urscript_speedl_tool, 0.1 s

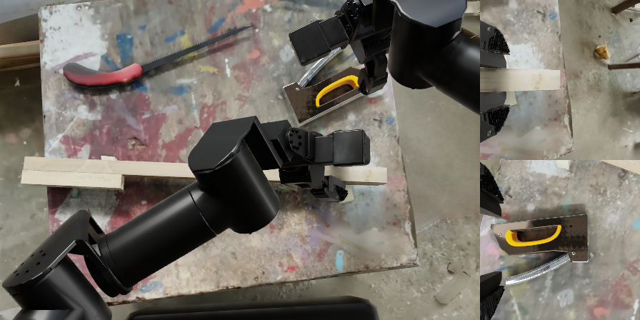R 193 915 355, 0 100 0, -38 0 92, 65. L 174 951 169, 58 81 -2, -4 0 -100, 27. Camera 1018, 0 98 20, 100 0 0

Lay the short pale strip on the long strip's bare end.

speedl(in_tool([0.000, 0.000, 0.000, 0.00, 0.00, 0.00]), a=5) # right
rq_move(53) # right
speedl(in_tool([-0.004, 0.001, 0.000, 0.04, -0.02, -0.04]), a=5) # left
rq_move(106) # left
